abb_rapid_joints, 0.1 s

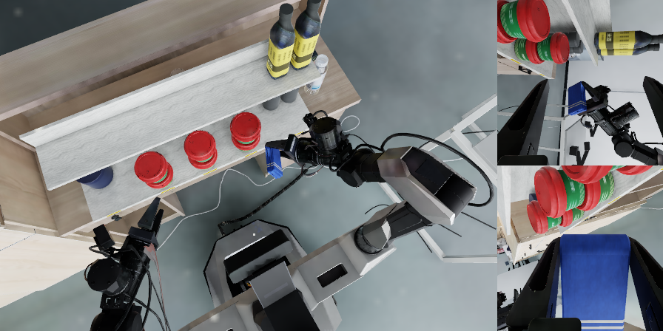R joints 15 87 -28 -31 21 70, 326 -190 284, 63 57 -53, -37 -39 -85, 50. L joints -27 76 -24 -46 -16 -77, 296 143 389, 70 -68 -21, 8 -21 97, 76. Camera 99 14 1117, 25 -14 -96, -48 -88 0
T_ROB_R: MoveAbsJ [14.9,87.2,-27.5,-31.4,21.1,69.7], vmax, fine, tool0;
T_ROB_R: g_MoveTo 49.8;
T_ROB_L: MoveAbsJ [-27.4,76.4,-23.5,-46.1,-15.7,-77.3], vmax, fine, tool0;
T_ROB_L: g_MoveTo 76.0;

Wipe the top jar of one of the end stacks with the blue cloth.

T_ROB_R: MoveAbsJ [25.9,93.3,-31.5,-39.7,17.4,81.6], vmax, fine, tool0;
T_ROB_R: g_MoveTo 32.3;
T_ROB_L: MoveAbsJ [-30.8,86.1,-26.8,-51.2,-17.6,-85.5], vmax, fine, tool0;
T_ROB_L: g_MoveTo 75.1;
